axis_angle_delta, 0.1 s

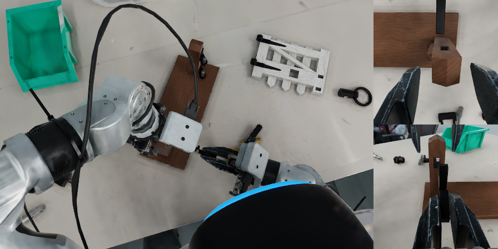R 189 -22 87, 60 78 -19, 80 -60 1, 8. L 240 56 113, -9 -15 -99, -80 59 -1, 47. Camera 91 48 675, 27 -8 -96, -30 -95 0

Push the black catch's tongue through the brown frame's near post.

right position: -0.2 1.0 0.2; rotation: 0.57 -0.24 0.79 1.1; gripper: 0.0
left position: 0.5 0.2 -1.3; rotation: 0.48 0.74 -0.48 1.0; gripper: 4.8
